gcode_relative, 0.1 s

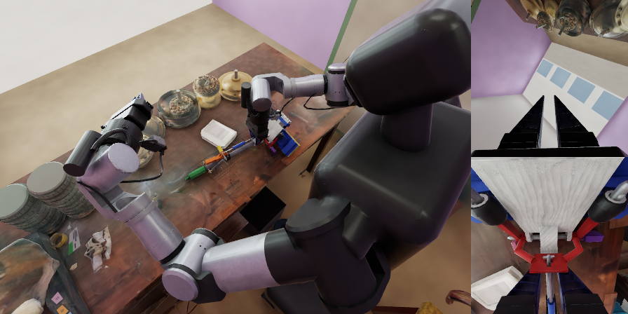R 422 -139 30, -2 -6 -100, -97 26 1, 28. L 594 209 418, 69 -67 -27, 48 70 -52, 22. Camera 49 386 910, 37 -39 -85, -72 -69 0

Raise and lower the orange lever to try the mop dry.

T1 G91 G1 X0.0 Y0.0 Z0.0 A0.0 B0.0 C0.0 S0.6
